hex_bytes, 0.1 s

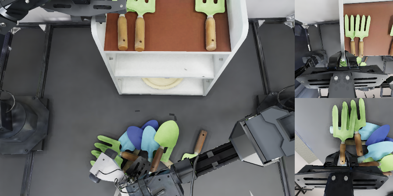R -67 755 -26, -15 98 10, 52 -1 86, 20. L -119 397 311, -2 94 34, 100 3 -2, 11. Camera 791, -2 95 31, 100 2 0

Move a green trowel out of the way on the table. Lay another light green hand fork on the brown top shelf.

8137FA7C3800800800FFF800800800800800800FFF
